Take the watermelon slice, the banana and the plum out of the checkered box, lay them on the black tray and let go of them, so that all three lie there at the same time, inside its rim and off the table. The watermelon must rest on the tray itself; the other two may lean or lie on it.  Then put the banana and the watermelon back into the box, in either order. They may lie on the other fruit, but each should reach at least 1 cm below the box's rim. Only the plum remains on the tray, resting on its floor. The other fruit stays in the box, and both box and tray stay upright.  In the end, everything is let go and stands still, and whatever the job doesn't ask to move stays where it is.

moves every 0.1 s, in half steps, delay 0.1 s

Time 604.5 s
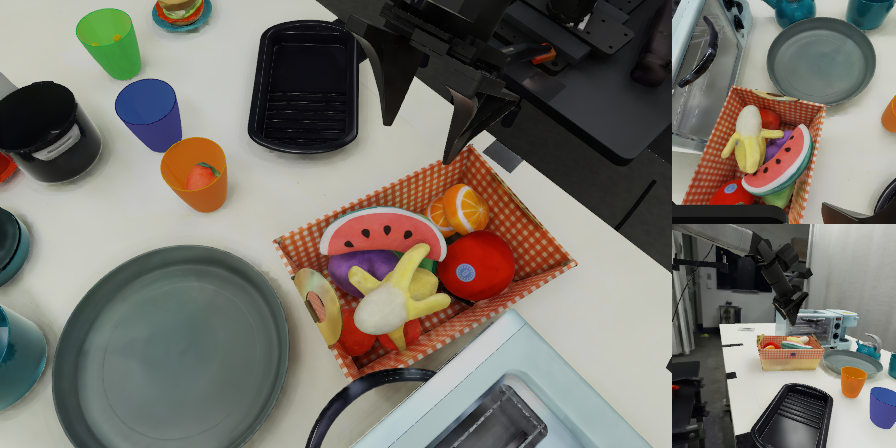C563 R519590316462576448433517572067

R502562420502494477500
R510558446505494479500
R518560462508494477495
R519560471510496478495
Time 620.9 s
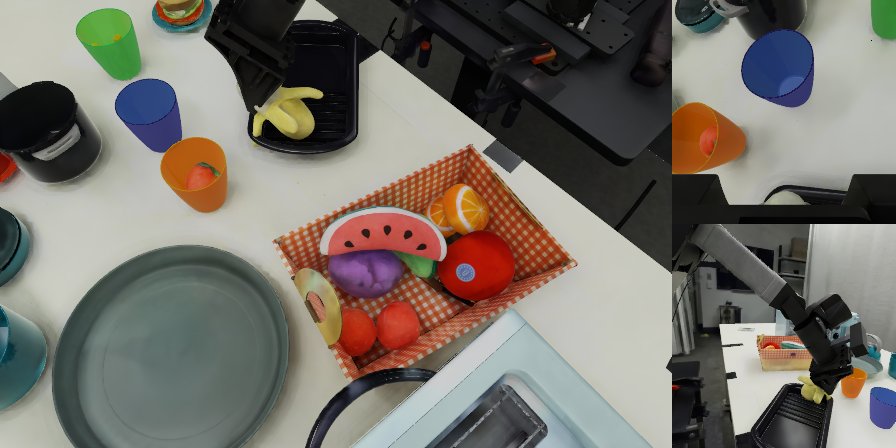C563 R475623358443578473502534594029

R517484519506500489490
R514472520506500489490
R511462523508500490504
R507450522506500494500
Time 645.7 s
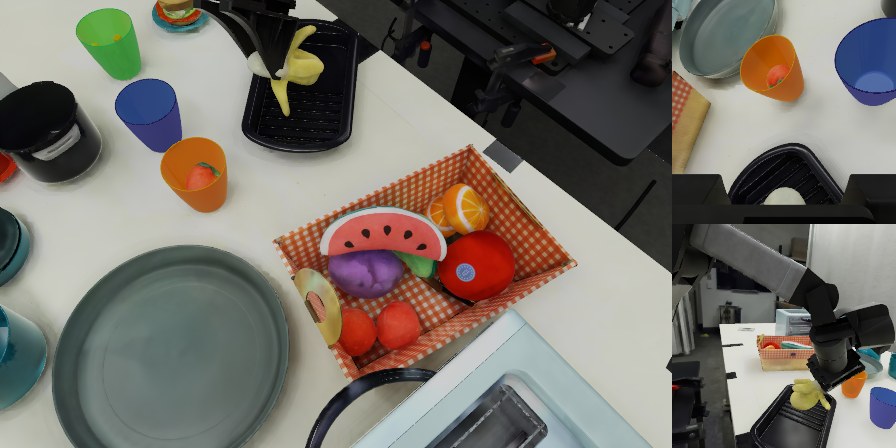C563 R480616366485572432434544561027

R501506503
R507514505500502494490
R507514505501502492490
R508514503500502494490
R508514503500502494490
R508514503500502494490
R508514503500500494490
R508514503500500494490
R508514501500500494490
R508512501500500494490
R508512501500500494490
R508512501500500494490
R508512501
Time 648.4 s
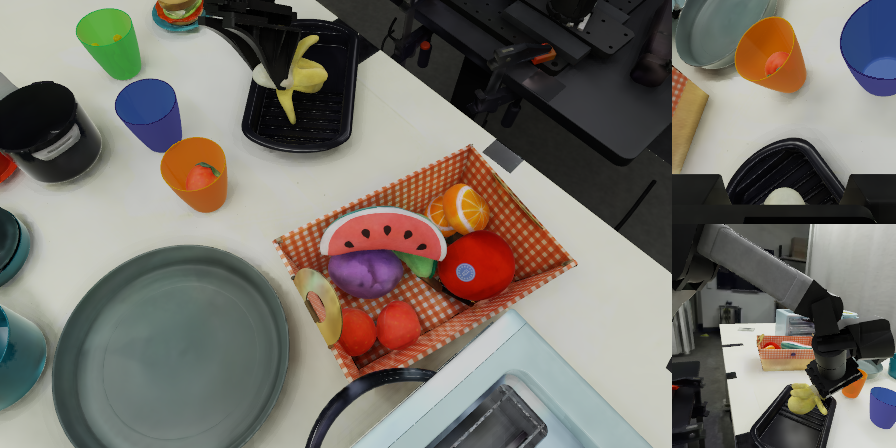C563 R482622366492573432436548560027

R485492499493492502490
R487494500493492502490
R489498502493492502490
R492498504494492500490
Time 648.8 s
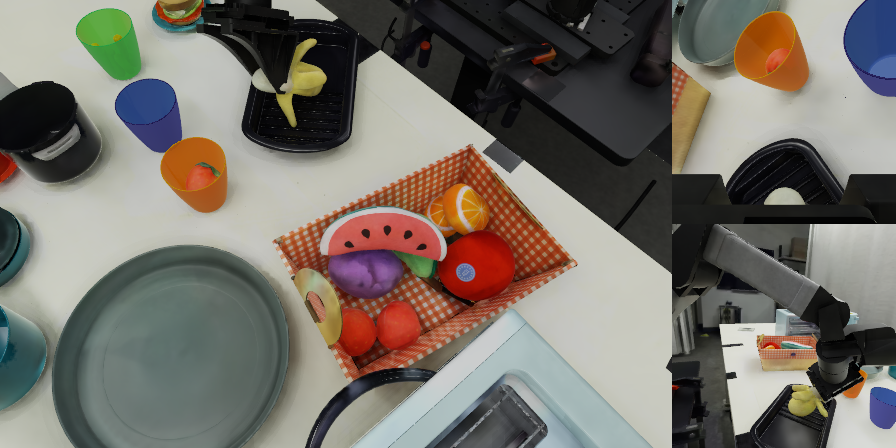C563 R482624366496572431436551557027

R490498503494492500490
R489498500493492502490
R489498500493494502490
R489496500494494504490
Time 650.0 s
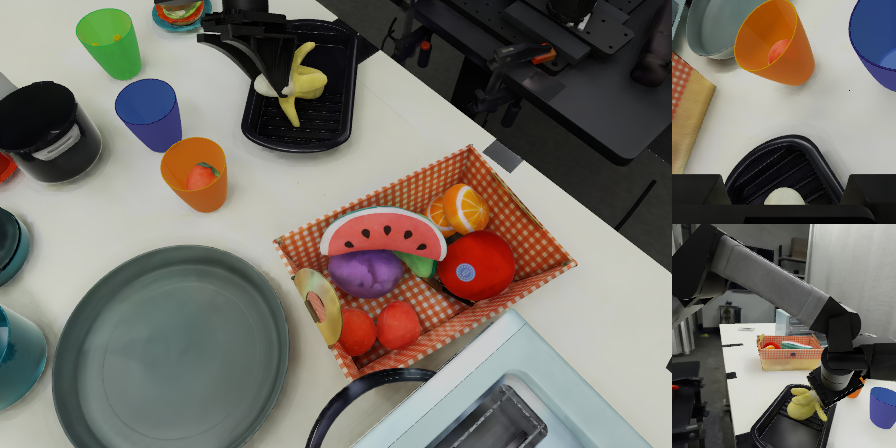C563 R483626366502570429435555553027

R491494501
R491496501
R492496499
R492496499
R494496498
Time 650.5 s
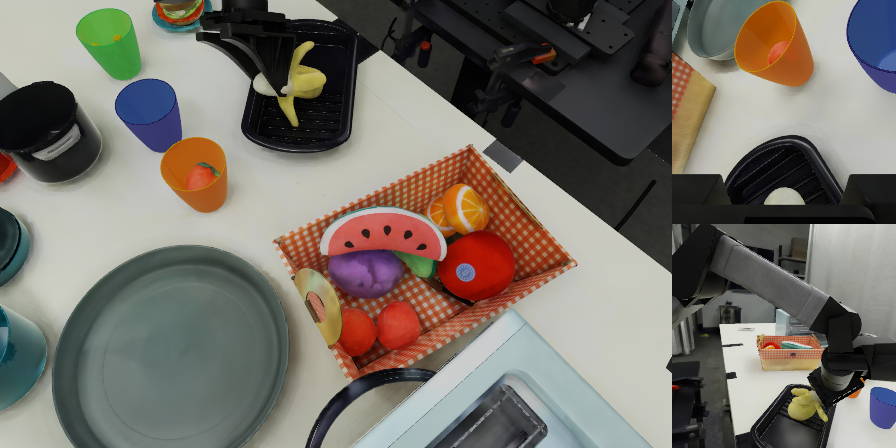C563 R482626366501570428435555553027

R496496499
R496496499
R498496499
hold
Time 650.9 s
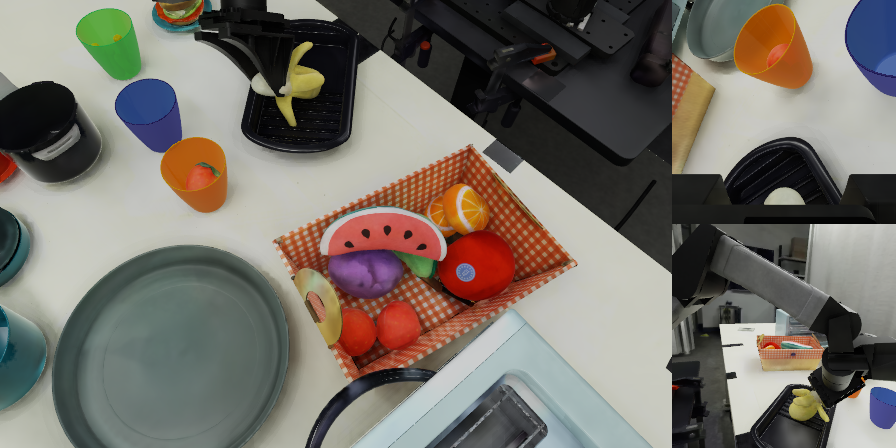C563 R481626366500570428435554552027

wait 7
R500496500502500501528
R500496500502500501528
R502498501500500500520
hold
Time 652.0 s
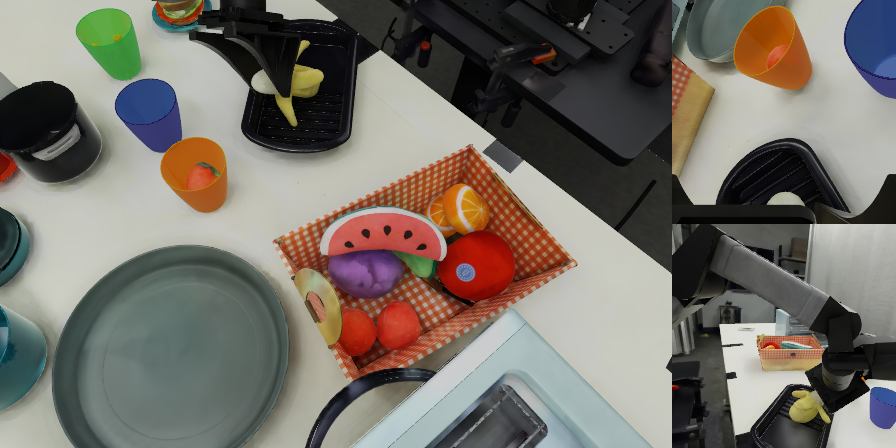C563 R481626366500570428434554552055

hold
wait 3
R504456518504506501500
R504412537507514505500
R517394523514524509500
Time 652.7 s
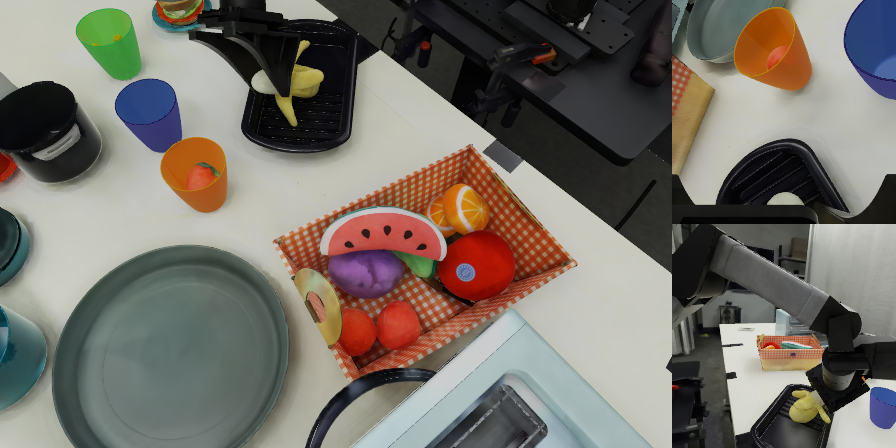C563 R481625366499570428434553553053

R533390503517534512500
R549424468519538511507
R546464440520540509507
R534496433519536507505
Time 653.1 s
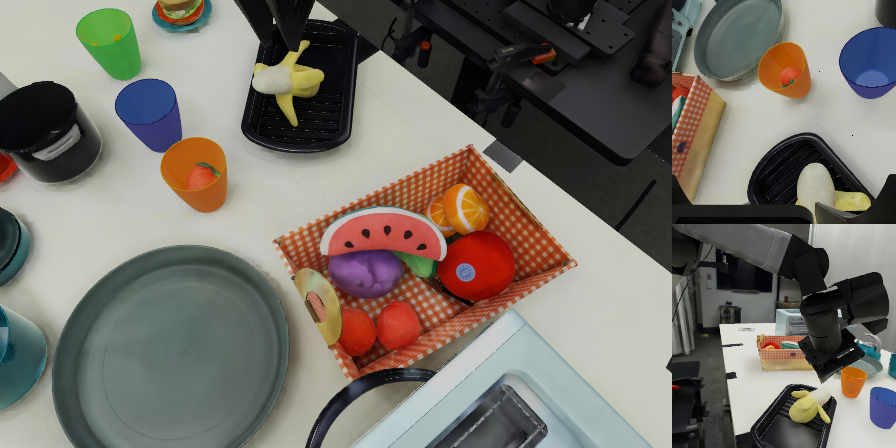C563 R486606367483574435439544565058

R529510434520538505500
R524506443521542507500
R523498451518542508500
R527488446519542511506
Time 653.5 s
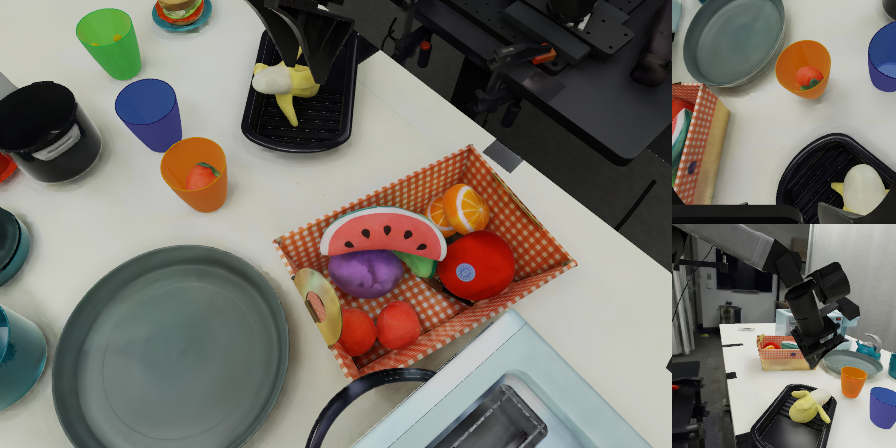C563 R494606355473579445447536577060

R531488441519544513506
R534496446518542510505
R537504447519544507500
R539508450520544505500
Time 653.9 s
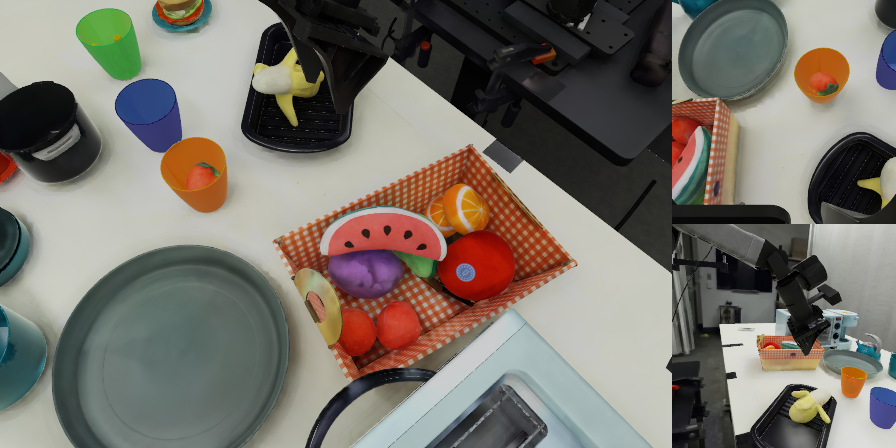C563 R500602342461581456457526586066

R540510452521546505500
R543508449521544505500
R542508447521544505500
R541516449524544504500
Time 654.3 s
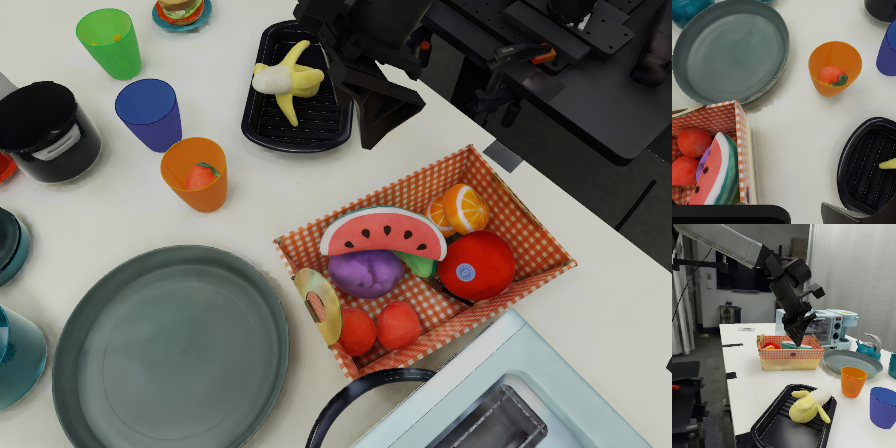C563 R508600331451581468470518594066

R528534474524536498500
R536550481528536493500
R543552479530538492500
R547546470531538496500
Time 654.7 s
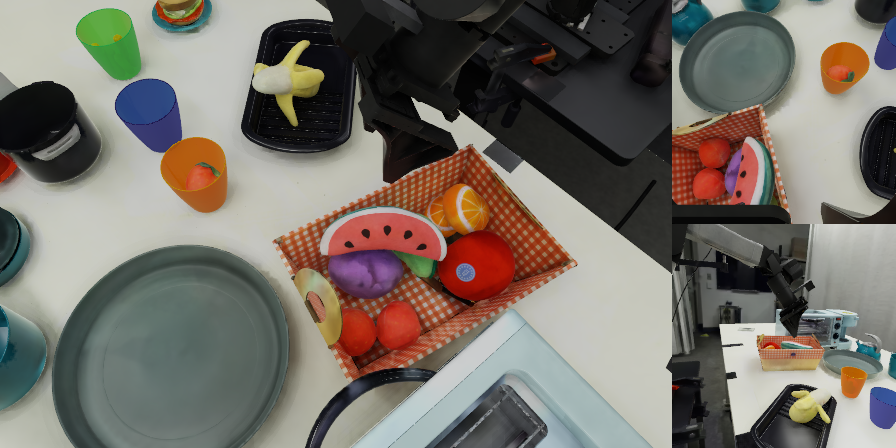C563 R512599320444580480484513598066

R546542476527530497500
R547542487527526495500
R536542500527526495500
R525540500525526494500
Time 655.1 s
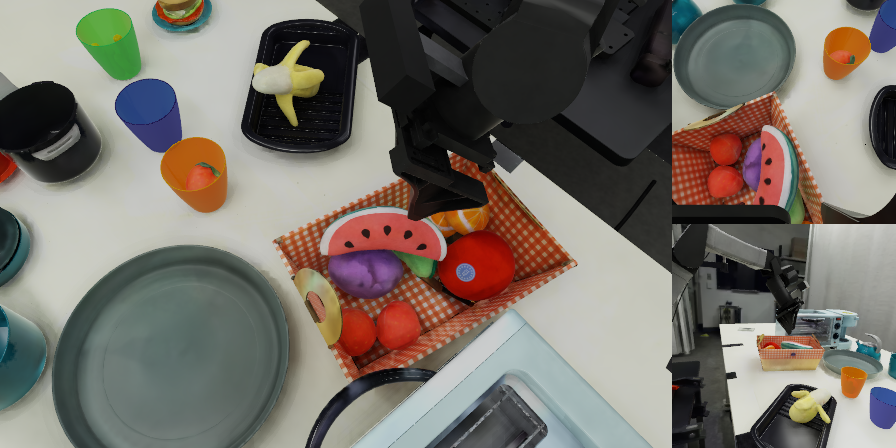C563 R519599311442581491495508600066

R527542503525522494500
R530544504525516494500
R532542507523512493500
R526542509523510495500
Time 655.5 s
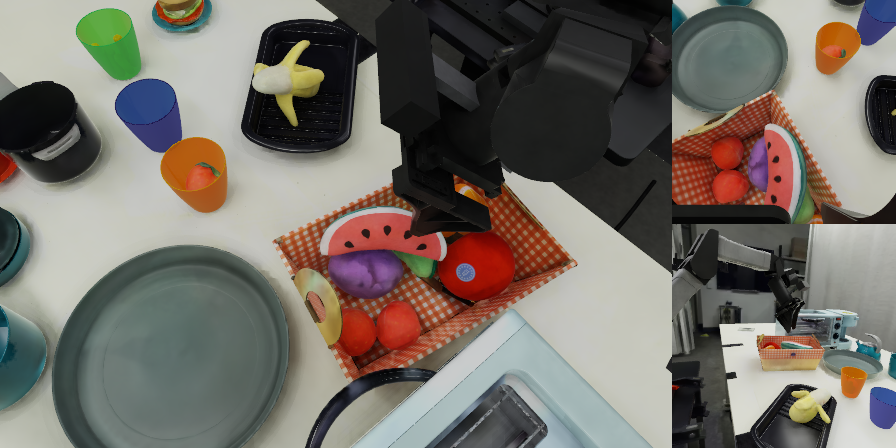C563 R521600307441581500505504600066

R523540508521510495500
R521540505521510495500
R522540503521510495500
R520540509521506495500
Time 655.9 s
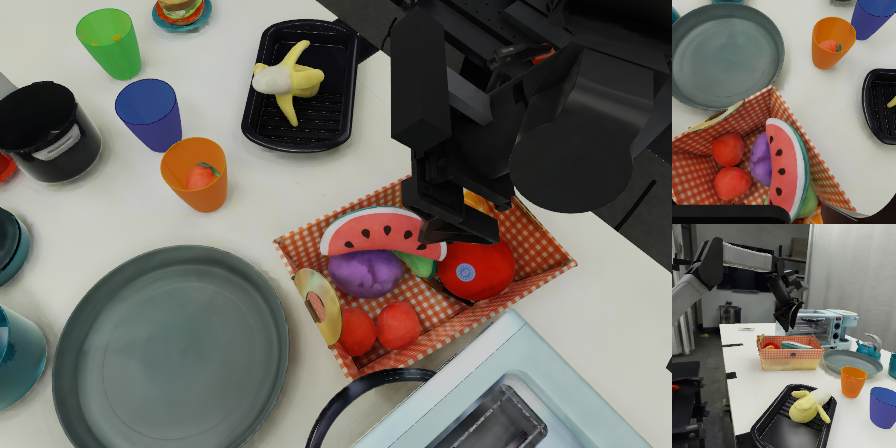C563 R522600305441581504509502600066

R518540515519504494500
R516540520519502494500
R511538517517502495500
R510538514516502497500
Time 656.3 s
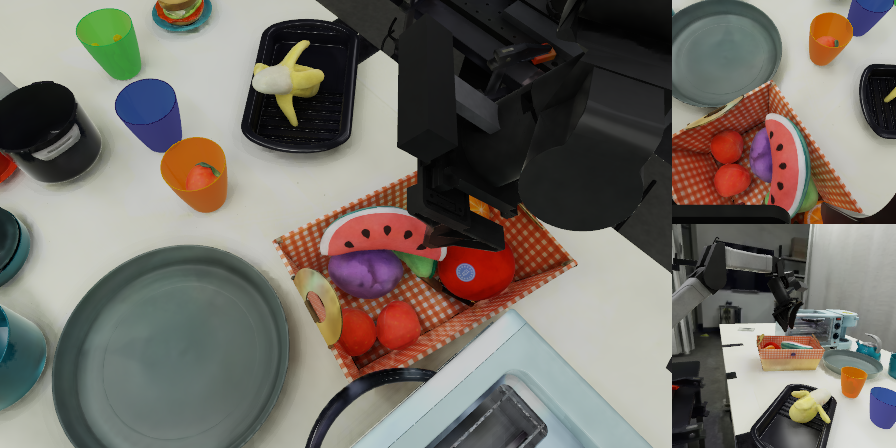C563 R523600305442581506511500599066

R508538513516502497500
R509536511514500496500
R508528507510500497500
R505512504
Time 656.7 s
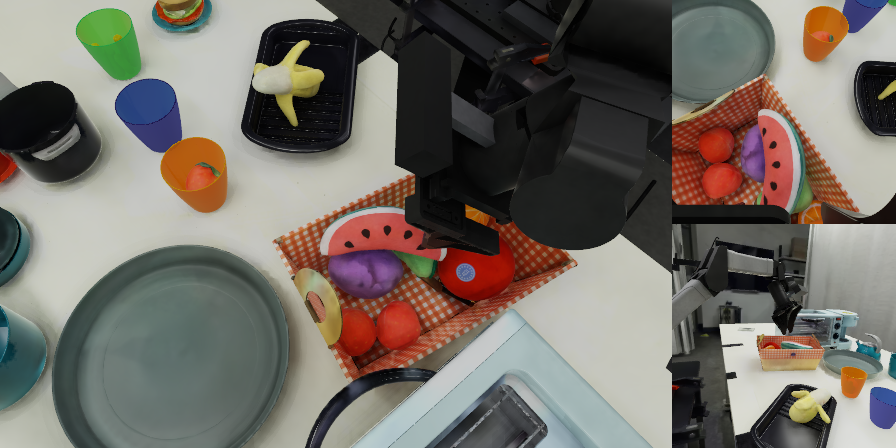C563 R524604306443581511511494599066

R503502503
hold
hold
hold
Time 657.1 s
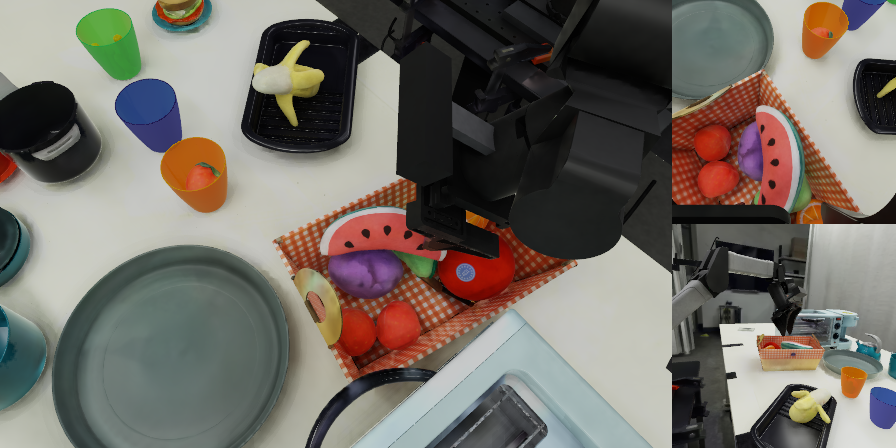C563 R525605307443581512512493599066

R498496499
R499494497
R499494497
R499494497
R499494497
R499494497
R499494497
R499494497
R499494497
R499494497
R499494497
R499494497
R499494497
R483520500
R472542503
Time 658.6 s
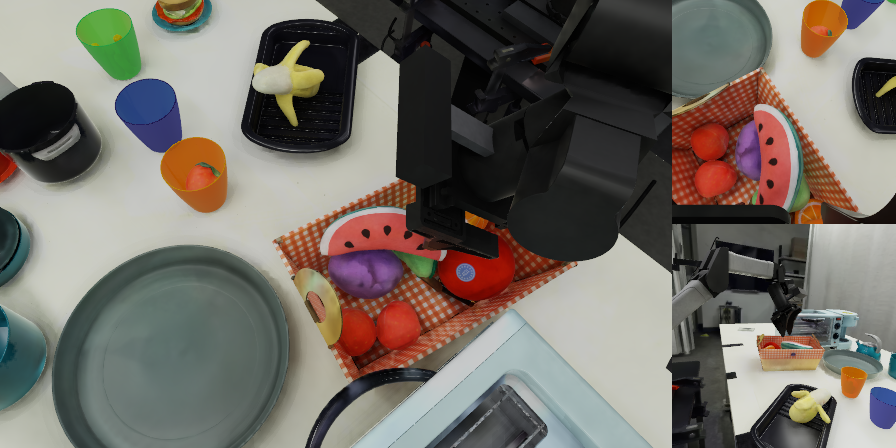C563 R525606307443581512512493599066

R465556503
R468538501
R463522496493498502500
R467522493493498502500
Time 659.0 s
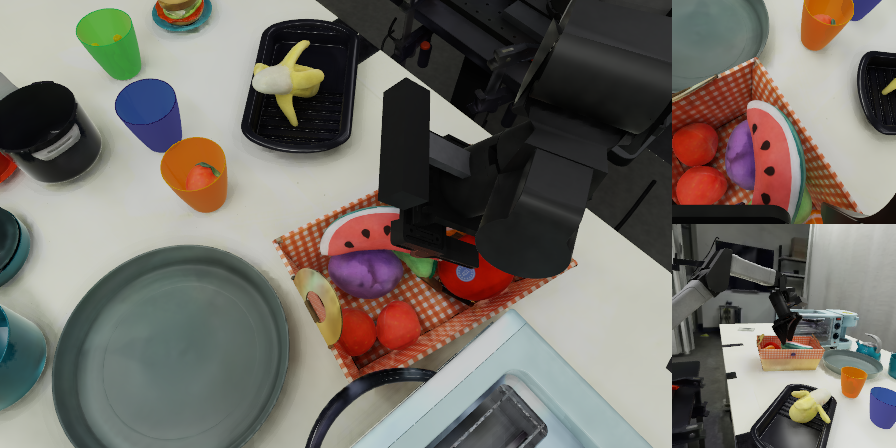C563 R522614308443581514512491599066

R472526495
R477528498
R480528502
R482530502
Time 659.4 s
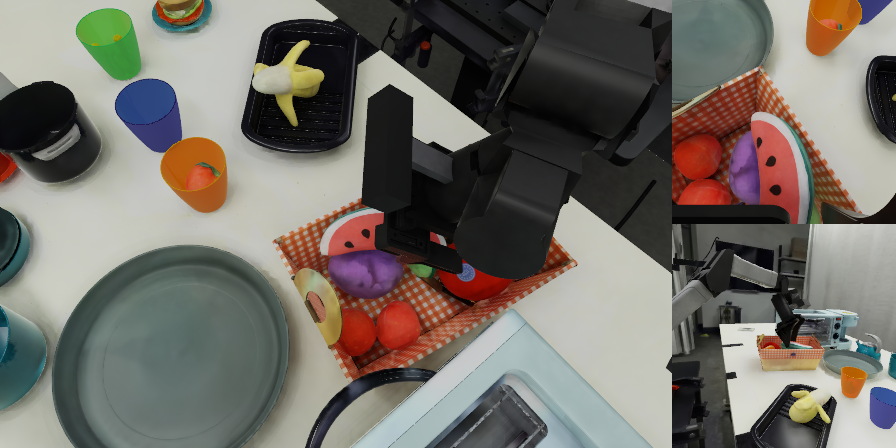C563 R519616308442581512512493599066

R482528502
R482528502
R484532503
R488530504
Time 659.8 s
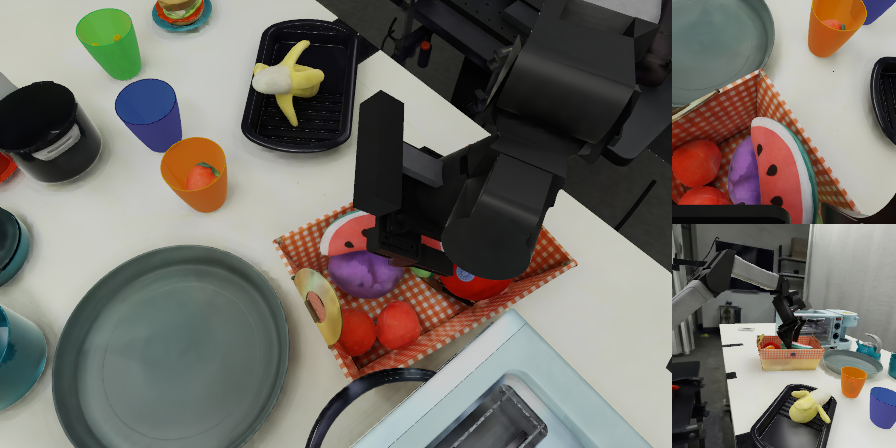C563 R517618307442580512512494599066

R490526505
R492524504
R494524504
R495524507
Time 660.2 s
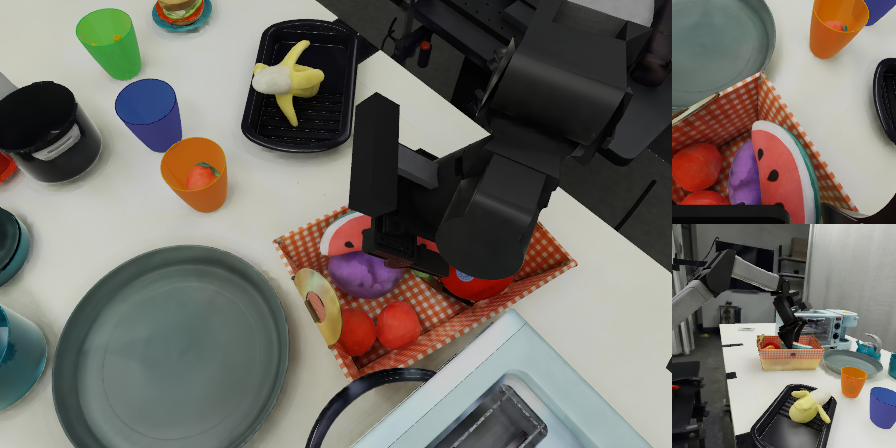C563 R517618307441580511511495599066

R495524507504498495500
R498524506504498495500
R499520502
R502518501
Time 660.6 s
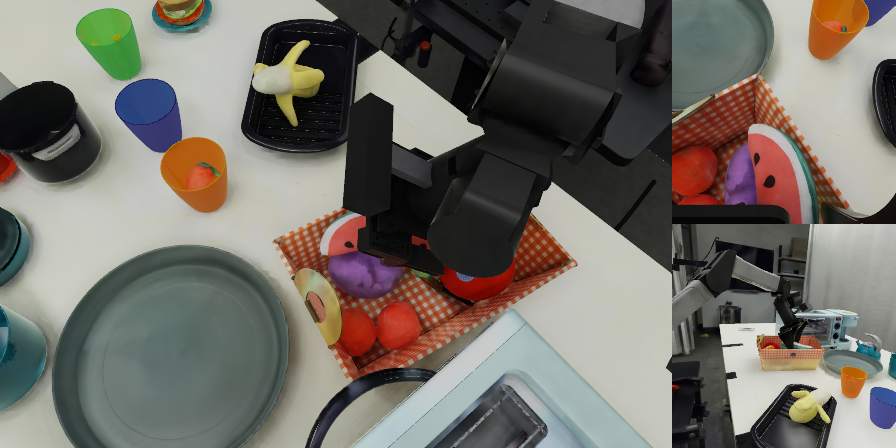C563 R516619308442580511511494599066

R504518499
R504516501
R504510501
R502504501
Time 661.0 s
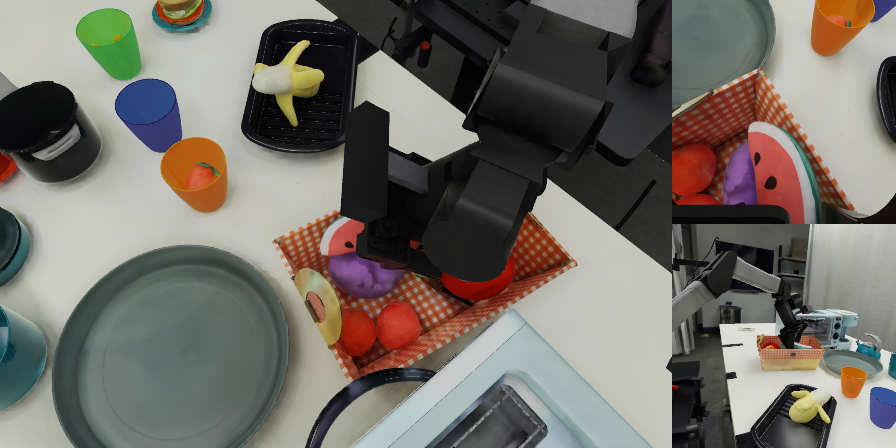C563 R516621308443581511510493599066

hold
hold
R502500501500500500468
R502500501500500500468
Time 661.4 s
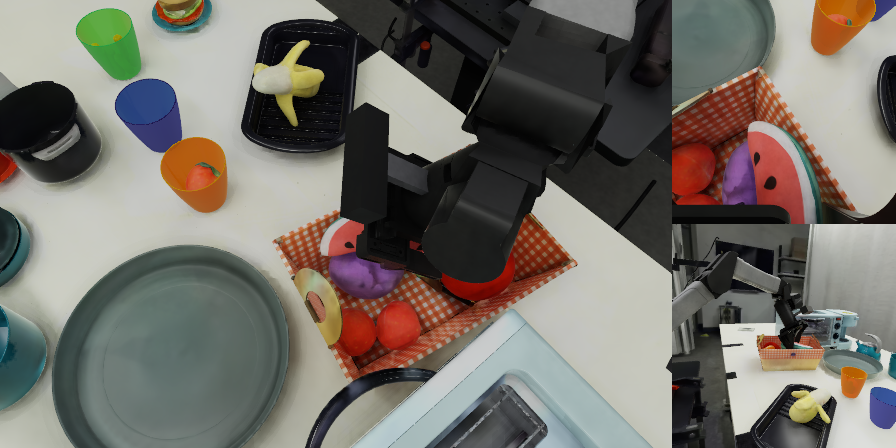C563 R516621308443581511510493599061

R502500501500500500479
R502498501500500500488
R502498501500500500488
R502498501500500500488
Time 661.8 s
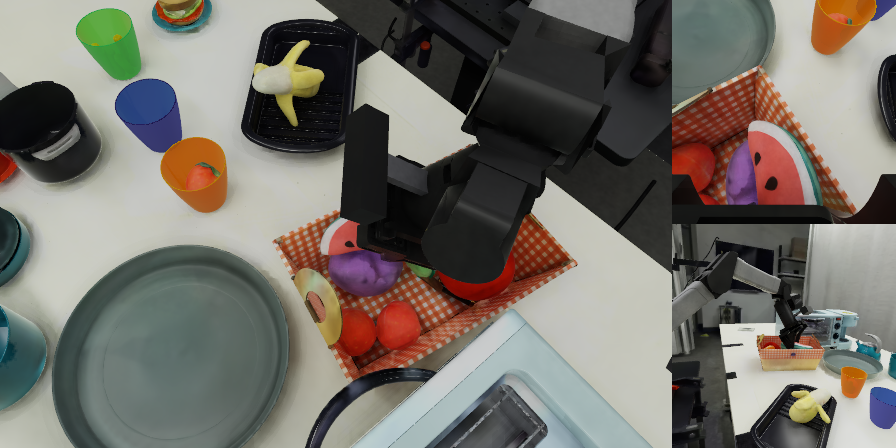C563 R516621308443581512510493599046

R502476501
R502454501
R499426504
R497402508
R495404521499488497490
R493422540501476492490
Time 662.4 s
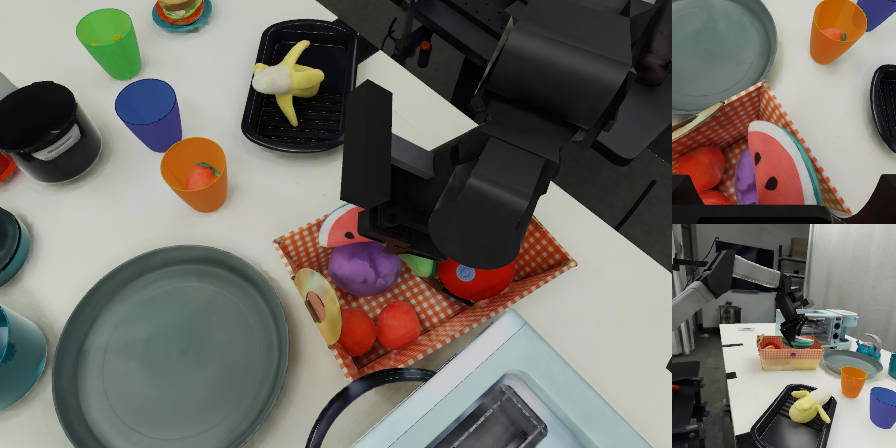C563 R515611307442581509509496599046

R496442549502472488490
R489434537494476494490
R483424511485480501490
R487426502483480505490
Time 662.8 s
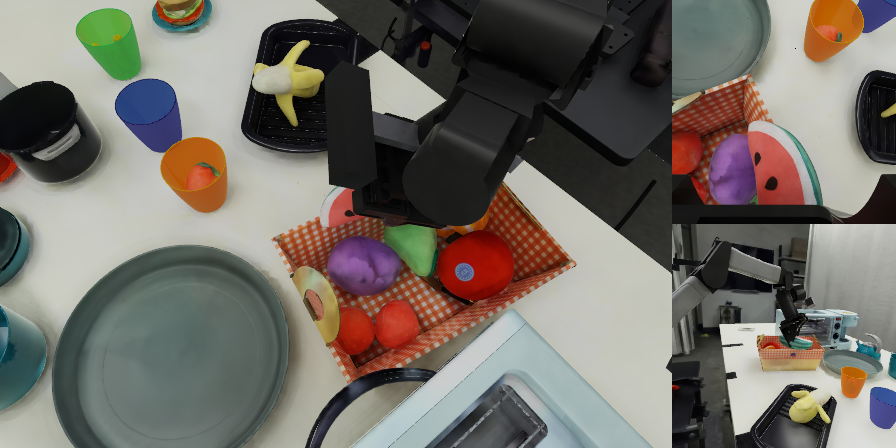C563 R515611316450586509498489599046

R487434500483482505490
R488438504486482504490
R487438500485488506490
R486438497485492507490
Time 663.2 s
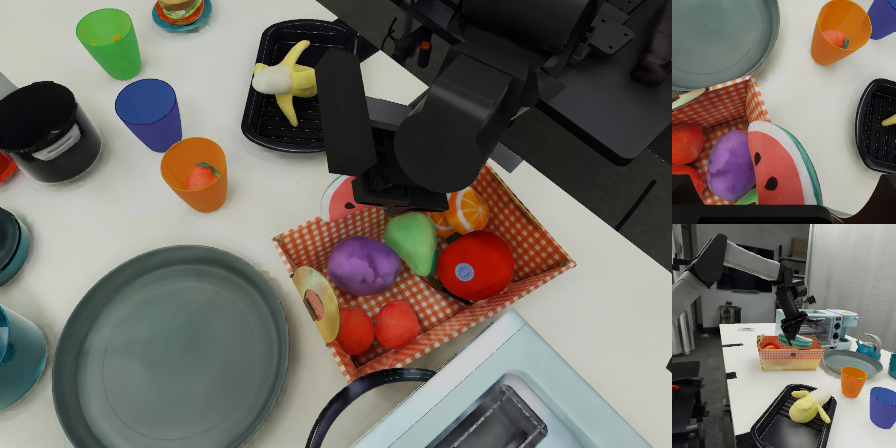C563 R515610317451587504490490599046

R489440494486496510490
R492442493486498510490
R492442493486498510490
R492442493486498510490
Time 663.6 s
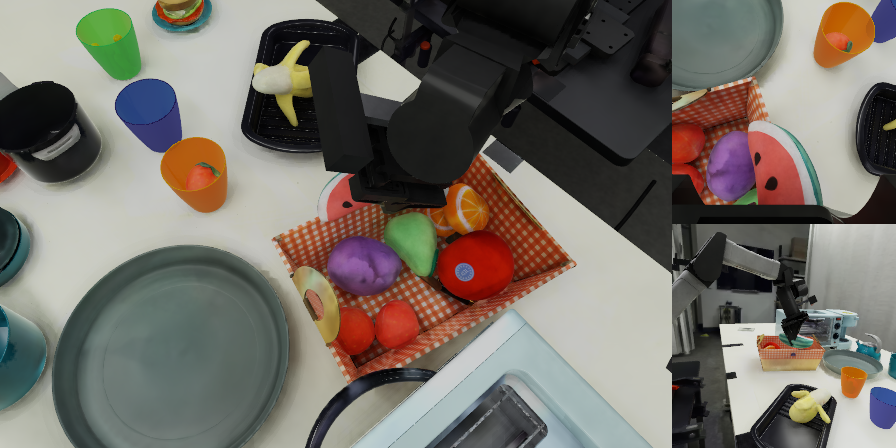C563 R515609317452588502488491599046

R491444495487500508490
R493458495491500507490
R494480498
R496500499
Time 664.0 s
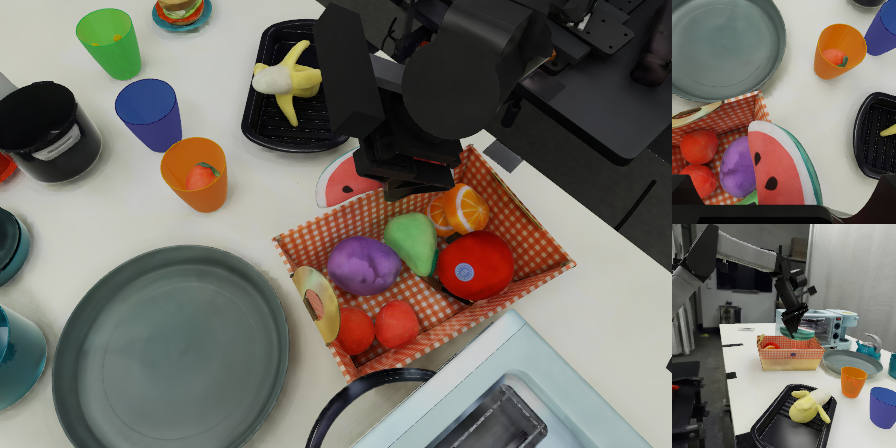C563 R514602316448586497488496599046

R496506499
R496506499
R498506499
R498506499
R498506499
R498506499
R498506499
R498506499
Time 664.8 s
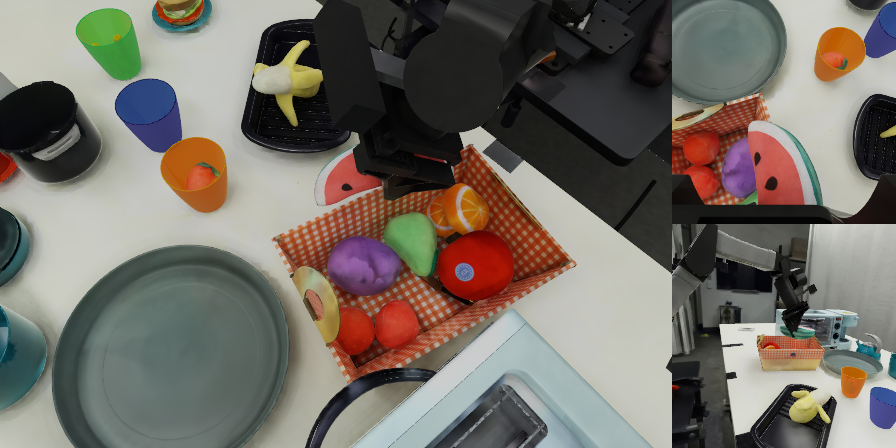C563 R514601316448585496488497599046

R498508499
R499510502
R501512503
R501512504
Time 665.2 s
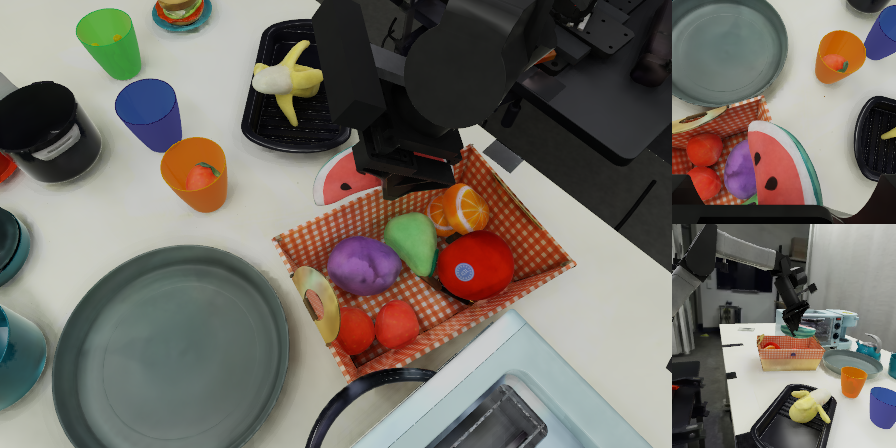C563 R514601316447585496488497599046

R501510504
R501506504
R501502503
hold
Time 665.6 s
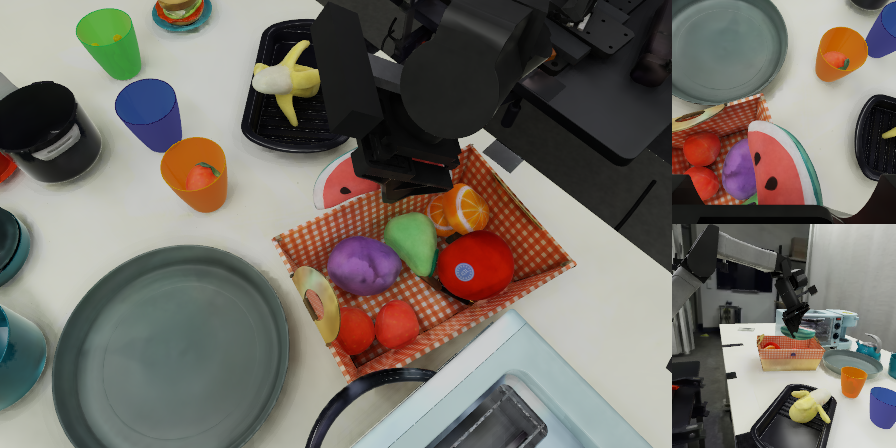C563 R514602316448585496488497599046

hold
R495504532504498499490
R487506561507494498490
R482508587510490497490
R483484574504490501490
R478458558494486506490
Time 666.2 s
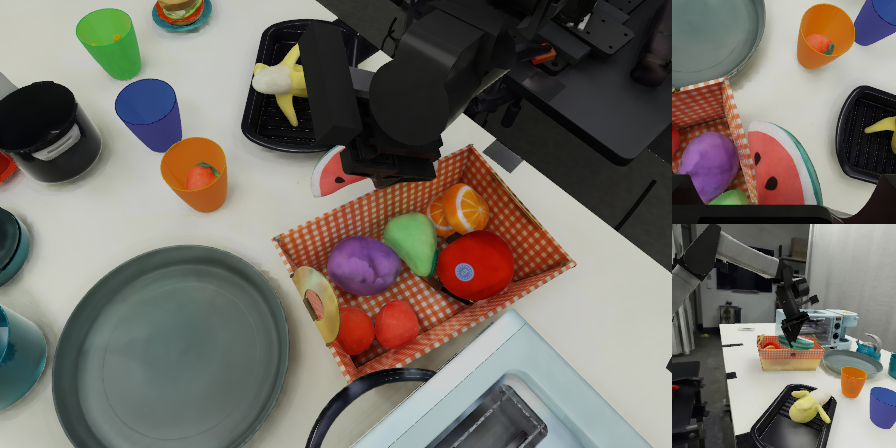C563 R512610327453588506487487598046

R479450548489482509490
R482460557491480507490
R486468546492482506490
R484476552494484504490
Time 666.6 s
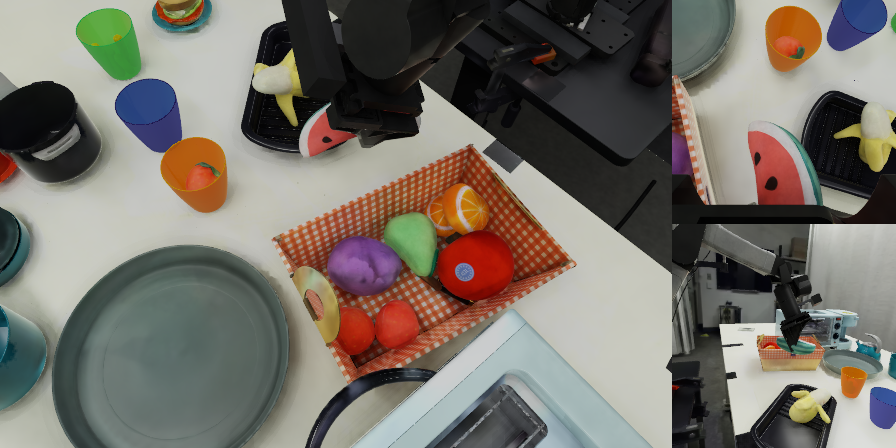C563 R508608341452587506482483597046

R484480554496482505490
R484480564497480503490
R487474550496482505490
R483472549495480507490
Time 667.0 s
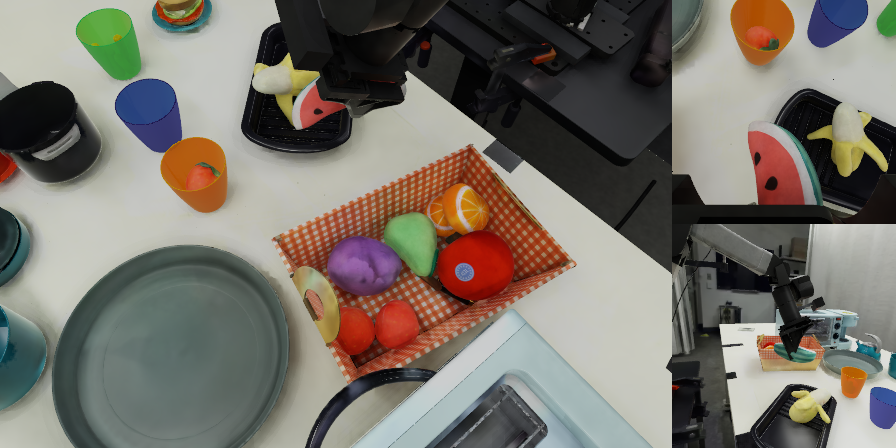C563 R506609351453588507477480595046

R482474551495478507490
R485480562498478506490
R484480552495482507490
R484480554497482508490
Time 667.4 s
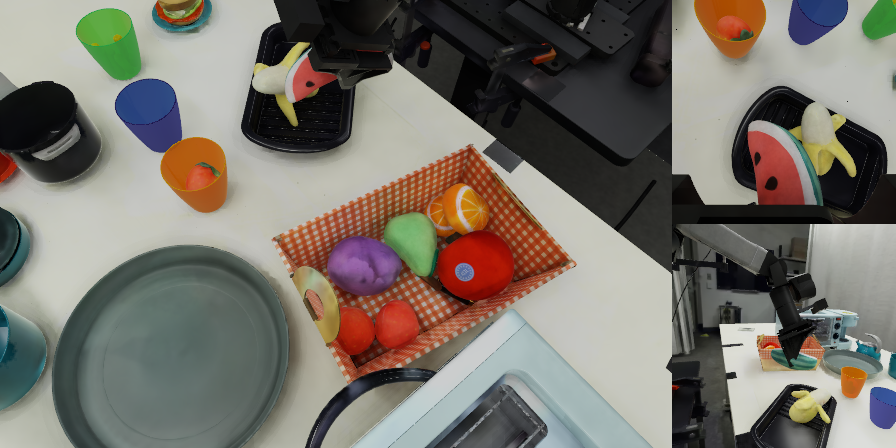C563 R503610363453588508472477593046

R482480551497478508490
R480482563499476508490
R482480551497480509490
R482480553499480510490
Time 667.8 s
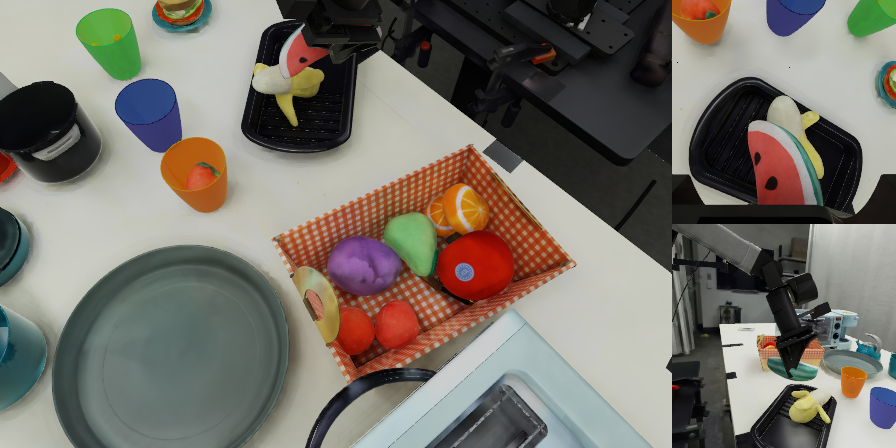C563 R500611377453588509466472590046

R480480552499478510490
R479482560499476510490
R482480551499480510490
R480484550500478513490
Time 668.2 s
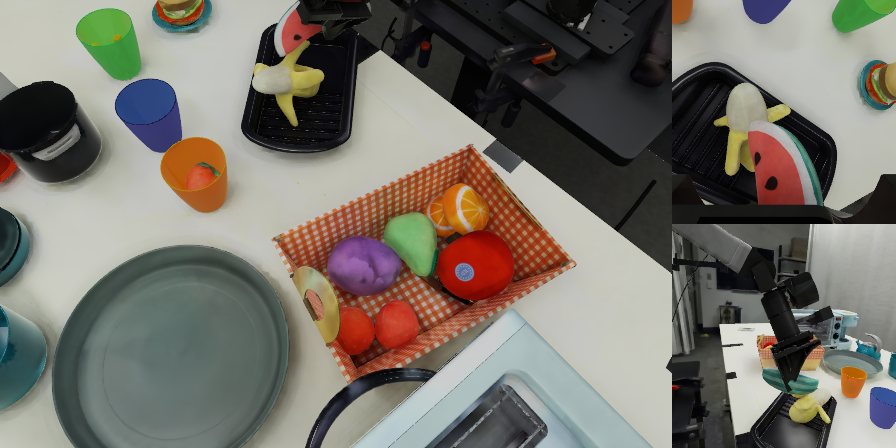C563 R498612387453588509462470587046

R478490550502476513490
R478494550502474513490
R477514541500480513490
R478532522497484514490
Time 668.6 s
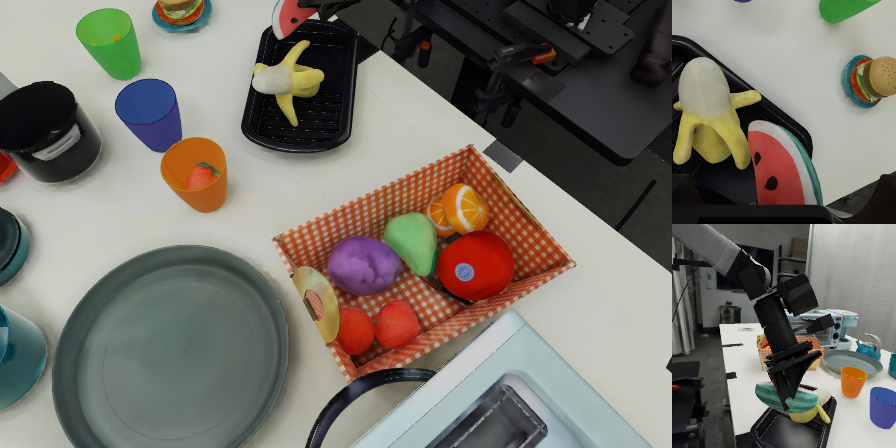C563 R496614399452587510456466583046

R481548493494484513490
R484558478492488510490
R486560474493490508490
R489544477494492506490
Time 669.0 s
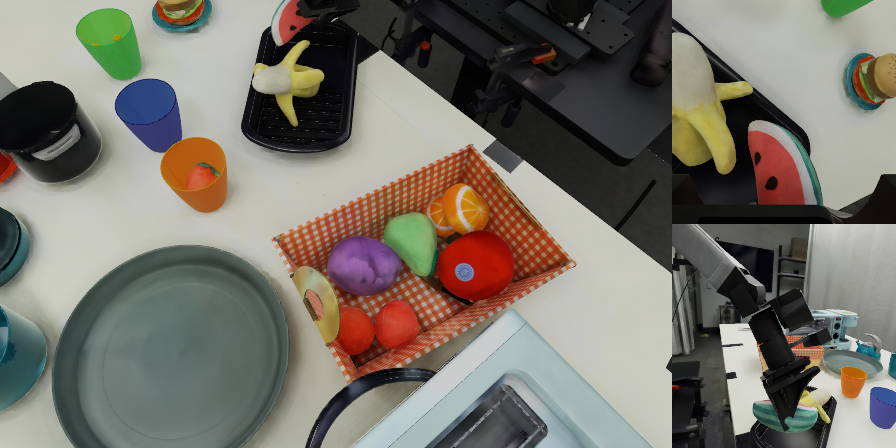C563 R494622402449585509454464581046

R493536477494494506490
R490528475493494508490
R492530474494494506490
R498532474492494504490
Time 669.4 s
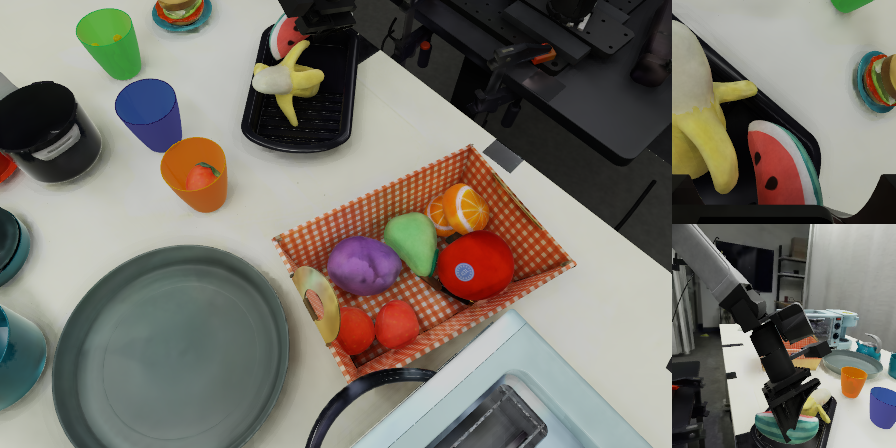C563 R492628401447585509455463581046

R503530473493494502490
R503526473493494502490
R504524472493494502490
R504524472493494502490
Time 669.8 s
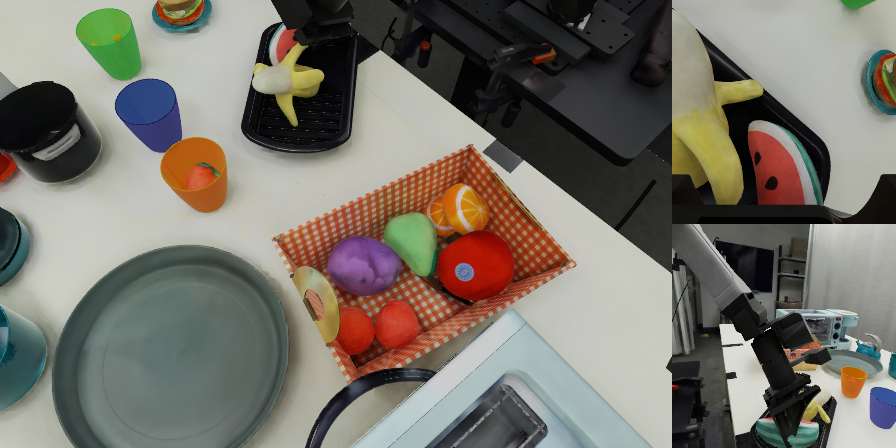C563 R492631400447584508454463581046

R507524475493494502490
R506518477493496502490
R507514479493496502490
R506510477493496502490
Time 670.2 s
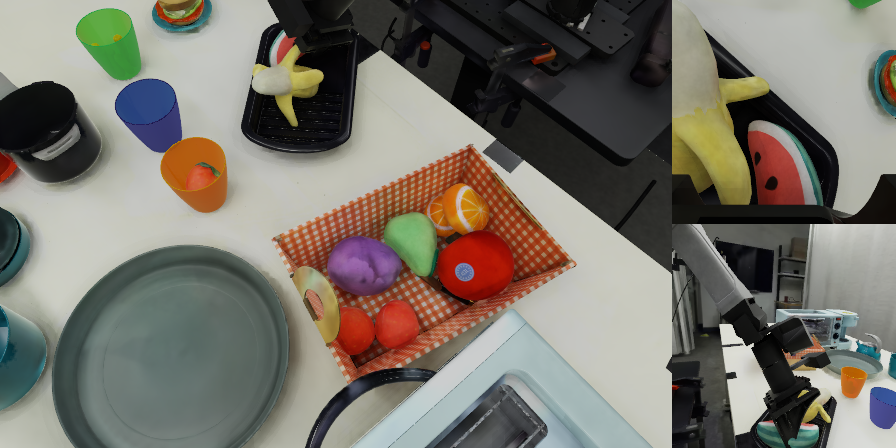C563 R492633400447584508454463581046

R506508477493496502490
R508508477494496500490
R508510477494496500490
R508508484494496500490
